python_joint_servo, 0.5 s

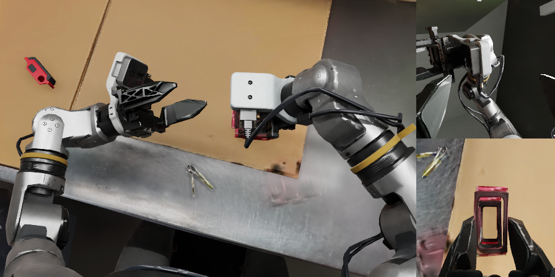R joints -69 -38 57 10 16 35 71, 298 -30 82, -8 42 -91, 99 15 -2, 27. L joints -24 33 1 27 -102 78 -44, 280 73 174, 32 -84 44, -11 43 90, 79. Camera 103 4 721, 23 5 -97, 21 -98 0
right.servo_j([-1.205, -0.668, 1.002, 0.182, 0.279, 0.608, 1.234])
right.gripper.move(0.027)
left.servo_j([-0.416, 0.576, 0.022, 0.476, -1.784, 1.369, -0.771])
left.gripper.move(0.079)

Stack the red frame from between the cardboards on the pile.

right.servo_j([-1.196, -0.680, 1.015, 0.206, 0.262, 0.550, 1.246])
right.gripper.move(0.015)
left.gripper.move(0.080)
